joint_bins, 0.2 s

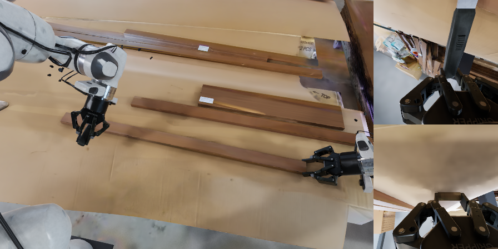R joints 88 -63 -120 -133 -16 138 -110, 447 -359 18, 4 77 -64, -100 5 -1, 49. L joints 29 33 -27 -114 28 88 150, 368 435 88, -76 25 -60, 4 -90 -44, 27. Camera 6 -20 812, 56 12 -82, 20 -98 -1

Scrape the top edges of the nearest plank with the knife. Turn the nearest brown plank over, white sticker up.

128 128 128 128 128 128 128 25 133 131 127 132 134 125 127 0
